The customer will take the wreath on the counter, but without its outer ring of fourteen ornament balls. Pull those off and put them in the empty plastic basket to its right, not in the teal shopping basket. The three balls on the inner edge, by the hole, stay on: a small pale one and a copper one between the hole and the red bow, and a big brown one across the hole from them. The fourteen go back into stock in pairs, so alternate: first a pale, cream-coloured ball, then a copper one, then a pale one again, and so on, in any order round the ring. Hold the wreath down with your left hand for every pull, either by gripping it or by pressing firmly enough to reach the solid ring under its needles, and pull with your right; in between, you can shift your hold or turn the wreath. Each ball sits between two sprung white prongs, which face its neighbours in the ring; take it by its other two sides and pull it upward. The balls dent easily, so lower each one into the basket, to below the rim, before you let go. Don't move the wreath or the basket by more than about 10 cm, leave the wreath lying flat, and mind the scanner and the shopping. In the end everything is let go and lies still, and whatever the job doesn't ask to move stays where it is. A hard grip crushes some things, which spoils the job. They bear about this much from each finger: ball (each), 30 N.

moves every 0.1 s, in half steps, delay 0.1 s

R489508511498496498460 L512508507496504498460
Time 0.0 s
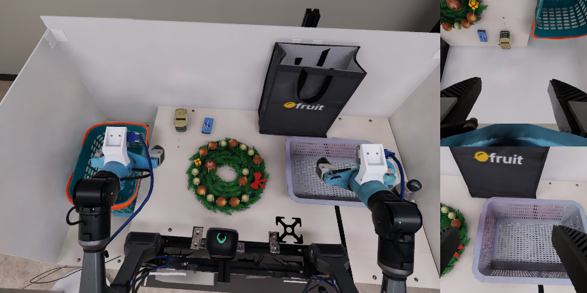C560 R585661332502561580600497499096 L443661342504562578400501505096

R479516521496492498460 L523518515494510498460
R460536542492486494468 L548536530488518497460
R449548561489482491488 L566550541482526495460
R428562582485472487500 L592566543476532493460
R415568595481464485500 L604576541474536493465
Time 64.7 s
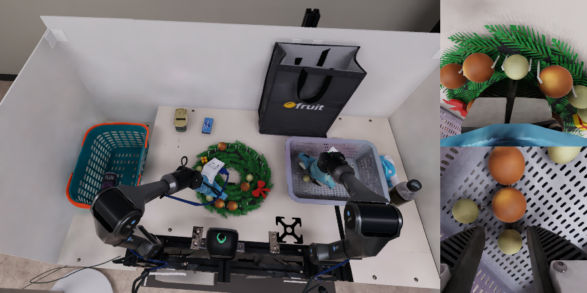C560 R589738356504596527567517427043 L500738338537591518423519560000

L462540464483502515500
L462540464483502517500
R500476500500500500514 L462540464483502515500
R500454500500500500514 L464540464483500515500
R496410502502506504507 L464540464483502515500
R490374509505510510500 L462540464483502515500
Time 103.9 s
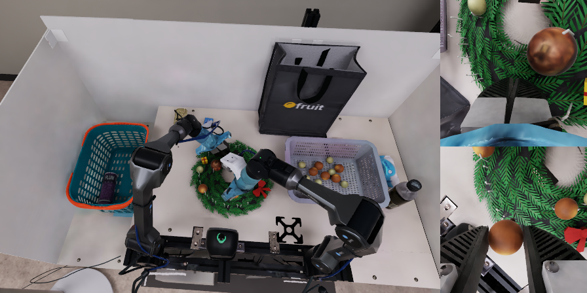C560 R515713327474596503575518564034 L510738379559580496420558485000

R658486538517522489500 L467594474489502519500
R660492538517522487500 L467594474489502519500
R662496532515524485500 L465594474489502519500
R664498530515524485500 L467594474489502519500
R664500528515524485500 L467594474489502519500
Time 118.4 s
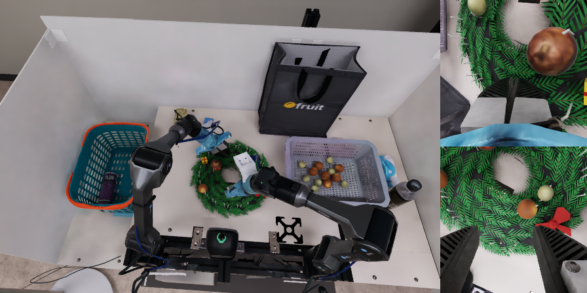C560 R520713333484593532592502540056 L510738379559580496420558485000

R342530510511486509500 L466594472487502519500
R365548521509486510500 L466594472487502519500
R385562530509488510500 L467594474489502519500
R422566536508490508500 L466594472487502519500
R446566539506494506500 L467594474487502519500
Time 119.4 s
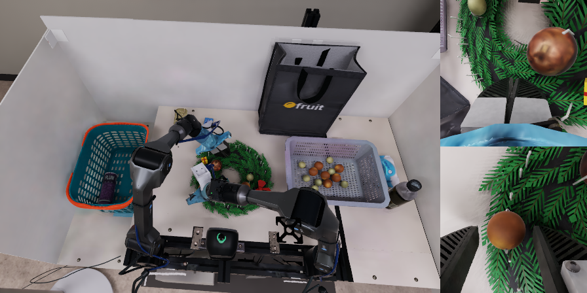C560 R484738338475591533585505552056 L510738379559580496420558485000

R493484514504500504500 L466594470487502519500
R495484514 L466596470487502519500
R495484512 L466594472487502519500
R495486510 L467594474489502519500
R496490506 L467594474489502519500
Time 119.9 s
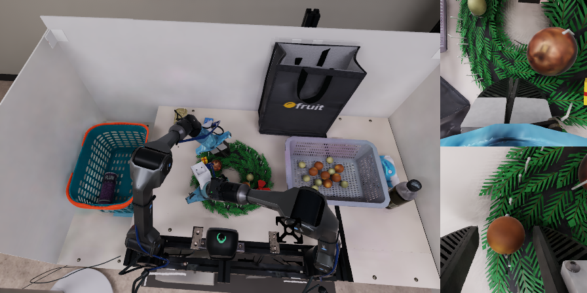C560 R484738339474590534585505552056 L510738379559580496420558485000

R498492504 L466594472487502519500
R500496502 L467594474489502519500
L467592474489502519500
L467594474489502519500
L467594474489502519500
L467594474487502519500
R500496500500500500494 L467594474489502519500
R502496498500500500494 L467594474489502519500
R502498498500500500488 L466594472487502519500
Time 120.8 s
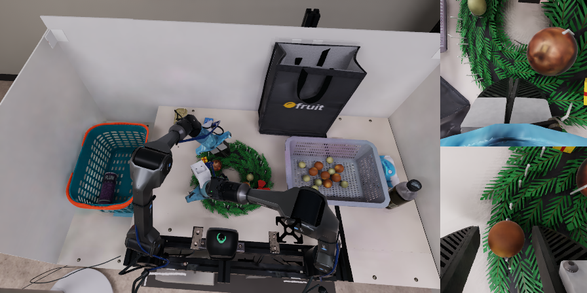C560 R483737340473590535585505552052 L510738379559580496420558485000

R502498498500500500488 L465594474489502519500
R502494498500500498488 L467594474489502519500
R502490498500500498488 L467594474489502519500
R504464498500500498488 L467594474489502519500
R500438496500500500488 L467594474489502519500
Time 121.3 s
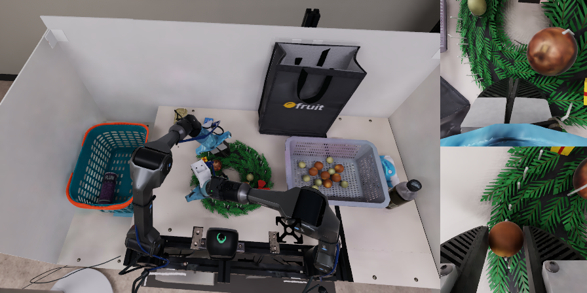C560 R484736340474590535585505552034 L510738379559580496420558485000

R504398496500500498494 L467594474489502519500
R508372494498502498494 L465594474489502519500
R544388492496502492494 L483544487495502510500
R572410490493502490504 L500494500500500500500
R614446492493504488500 L498478496
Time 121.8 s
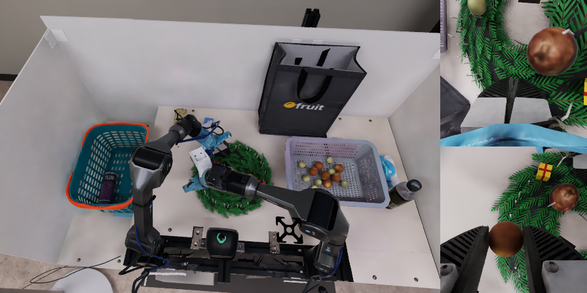C560 R485714341474589537586505551034 L510738379559580496420558485000

R644470497493506488500 L494462496
R666494497491506486500 L490416497509498510540
R674510497491506486500 L488376497519496513540
R672516495491504486500 L465362486533494522540
R670516493491504486500 L447362473542492530529
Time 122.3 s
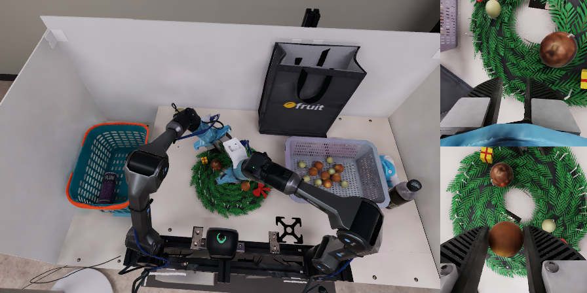C560 R515705343480591536589501546034 L508724380556583502418556485038

R668514493491504486500 L408394455548490536516
R668514491489504487500 L377422440550486539506
R666514491489504487500 L363454441550486539500
R666514489489504489500 L363464447550486537500
R664514490489502489500 L382472458544488532500
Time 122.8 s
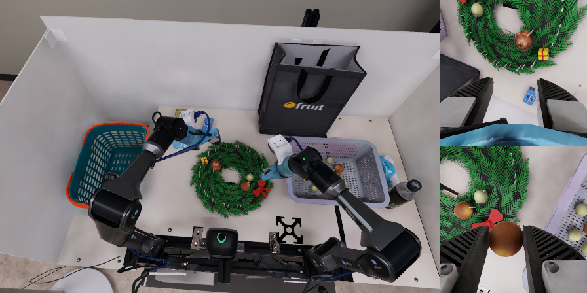C560 R548705344488593535591497541034 L490702369537588530409541494060

R662514490489502489500 L398476465537492526500
R658514490489502491500 L425482476527496519500
R656514490490502493500 L443486483521498513500
R652518492490500493500 L464492494512498509500
R650520494490500495500 L480498503508500506500
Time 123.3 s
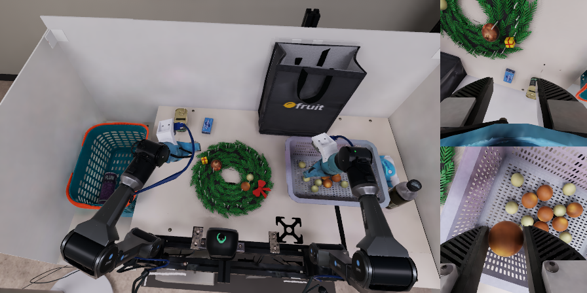C560 R588705345498595532594490534034 L471697360521583551404527496060

R630542501490498497500 L490502507506500506500
R612562502492498498500 L492504506504502504500
R576596504494500498500 L494502506504502504500
R552620505498502498500 L496502506
R522626503 L498502504
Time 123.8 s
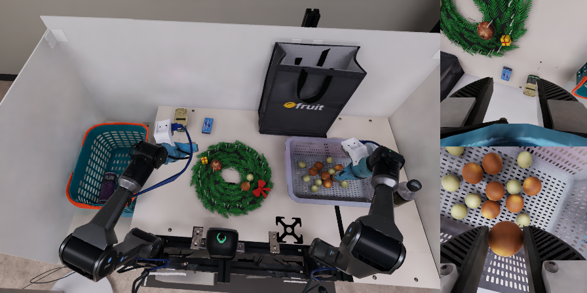C560 R614715344503596528594487532034 L469696360520583553404526496060

R506618502498500500500 L498502504
R498592502
R494572502
R492548502498500504518
R490530501498500504518
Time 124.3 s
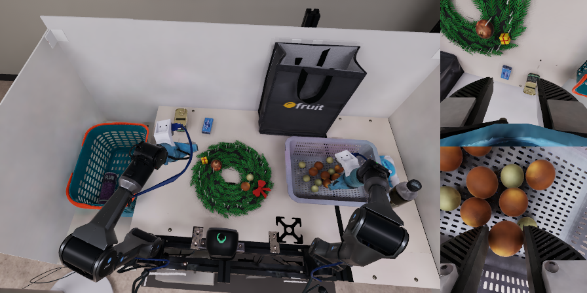C560 R617733344505596527594486532037 L469697361520582554403525497060

R488520499498500504511
R488516497
R488516495496500506500
R486516495496498506500
R488514495
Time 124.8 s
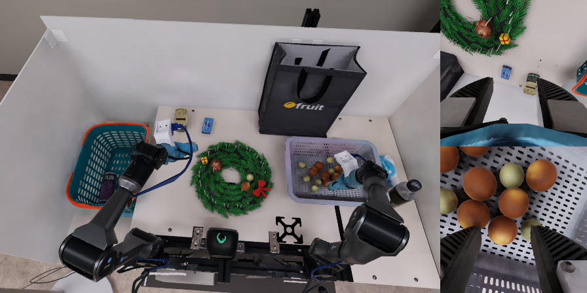C560 R616735345505596527594486531051 L469697361520582554403525497060

R492510496
R496504498
R498504498
hold
hold
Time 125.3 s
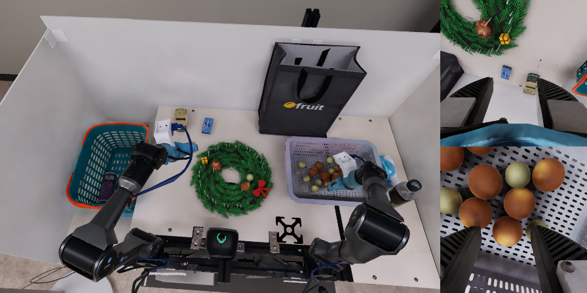C560 R616736345504596527594488532051 L469697361520582554403525497060

hold
R498482498500500500506
R500460498500500500506
R500418500506502494500
R504378506515504487500
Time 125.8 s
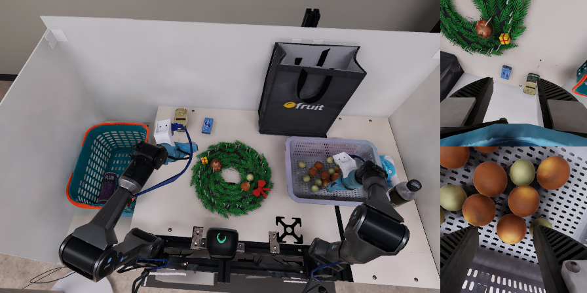C560 R614734344502597525594489533056 L469697361520582554403525497060

R510356507525508479500
R510354503529510476500
R508368502527510479500
R508382502523508481500
R508408500517506485500
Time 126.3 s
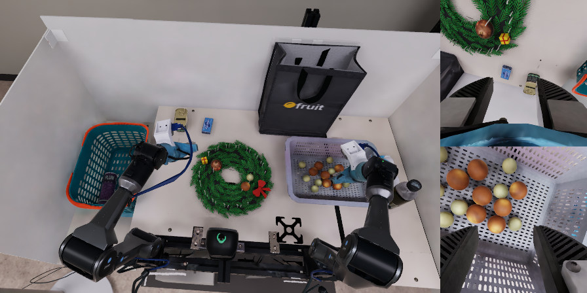C560 R615712345513591538593475527056 L469697361520582554403525497060

R508424500513506487500
R508450500510504491500
R506464500506504494500
R506474498504502496500
R506476498504502496500
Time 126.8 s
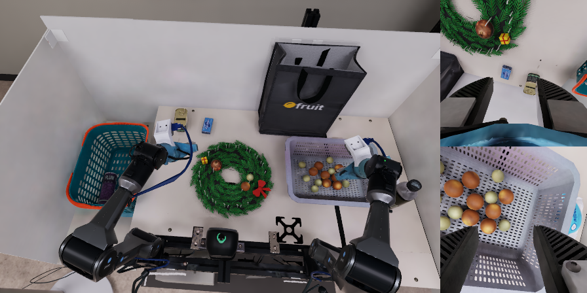C560 R615702346519588544592468524056 L469697361520582554403525497060

R508478500506502496500
R508476500506502496500
R506480500504502496500
R504488500
R502496500
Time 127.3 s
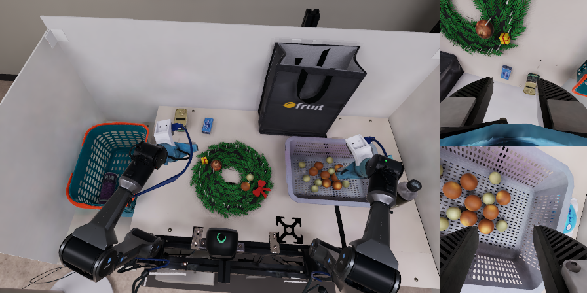C560 R615700346520587545591467523056 L469697361520582554403525497060

R502500500
hold
hold
hold
hold
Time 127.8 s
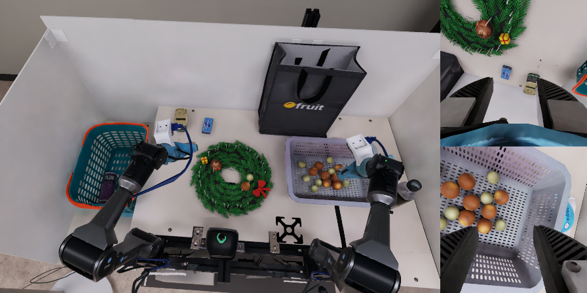C560 R616699346521587545591466522056 L469697361520582554403525497060

hold
hold
hold
hold
hold
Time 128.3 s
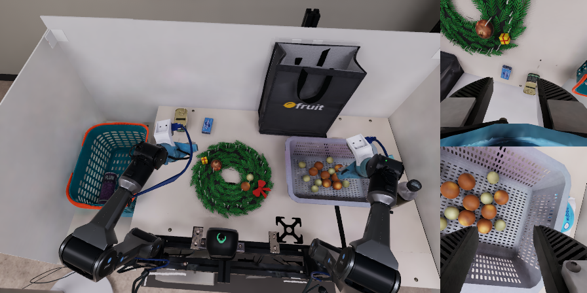C560 R616699346521587545591466522056 L469697361520582554403525497060

hold
hold
hold
hold
hold
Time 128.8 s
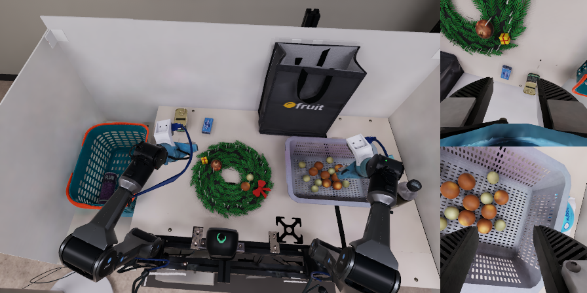C560 R616699346521587545591466522056 L469697361520582554403525497060

done
